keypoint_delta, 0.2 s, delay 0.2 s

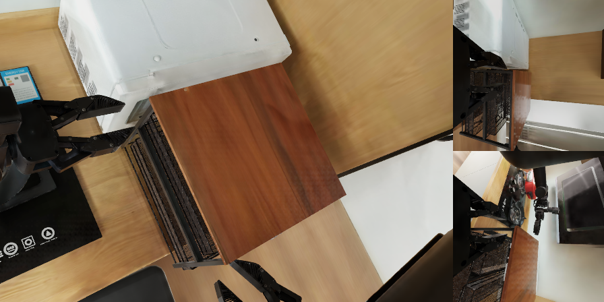R 289 596 26, -73 24 64, 66 0 75, 38. L 85 568 258, 88 14 45, 46 0 -89, 38. Camera 817, 40 85 35, 90 -43 0

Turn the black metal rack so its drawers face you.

R532479472498506493504505502 L500500500502500496498500504
